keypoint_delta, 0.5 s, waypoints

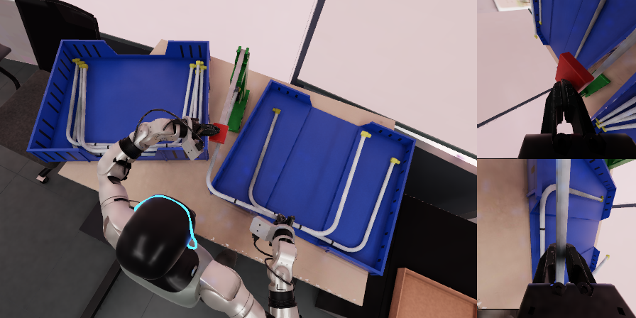R 163 840 168, 9 74 67, 28 -66 70, 13. L -38 722 407, 85 47 22, -49 87 5, 0. Camera 964, 4 92 40, 100 -4 0

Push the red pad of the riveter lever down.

R482489511502490511494507494 L487385514493511501508488493
